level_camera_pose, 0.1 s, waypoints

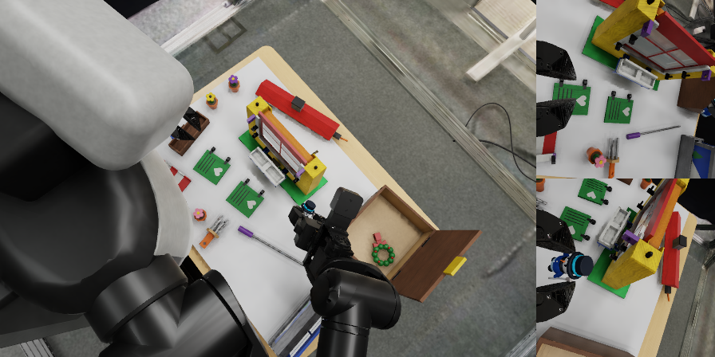R 92 959 161, -6 86 51, 92 25 -31, 36. L -187 969 368, 55 77 -32, -49 0 -87, 22. Camera 1142, 0 97 25, 100 0 0
R523740290494586551592525469036 L453742342555577468451500413022

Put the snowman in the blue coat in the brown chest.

R534738287485590542591529470029 L453742342555577469451500413021
